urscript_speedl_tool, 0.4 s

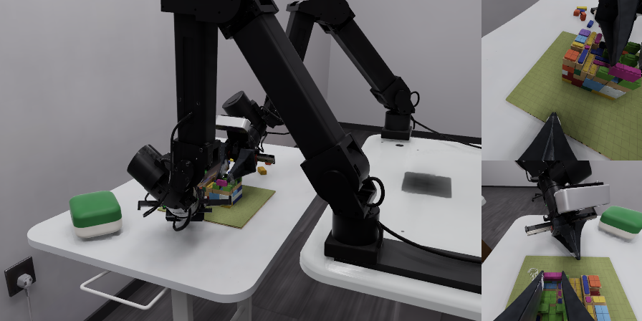R -35 343 848, -36 35 -86, -92 0 39, 22. L -104 394 796, -1 57 82, 100 -1 1, 0. Camera 409, 0 34 94, 100 0 0

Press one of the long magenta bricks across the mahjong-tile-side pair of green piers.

speedl(in_tool([0.002, 0.003, -0.001, -0.01, 0.01, 0.01]), a=5) # right
rq_move(147) # right
speedl(in_tool([0.000, -0.001, 0.000, 0.00, -0.02, -0.01]), a=5) # left
rq_move(255) # left
